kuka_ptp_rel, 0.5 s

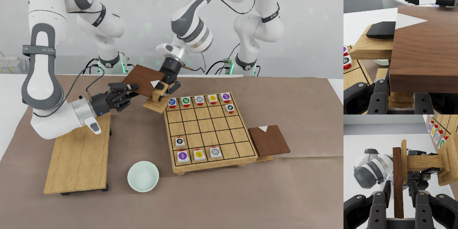R joints -20 28 19 -97 64 67 -35, 502 -177 267, -51 86 1, -2 0 -100, 33. L joints -33 4 -21 -122 119 154 -130, 478 -101 202, 83 -41 -38, -44 -90 0, 27. Camera 1052 -54 873, -59 1 -81, 0 100 2

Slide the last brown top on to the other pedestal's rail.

R: PTP_REL {A1 -3.48, A2 3.15, A3 -2.06, A4 5.32, A5 -2.40, A6 -5.04, A7 0.68}
R: GRIP(32.3)
L: PTP_REL {A1 0.04, A2 0.00, A3 0.03, A4 -0.03, A5 0.15, A6 -0.04, A7 -0.13}
L: GRIP(0.4)
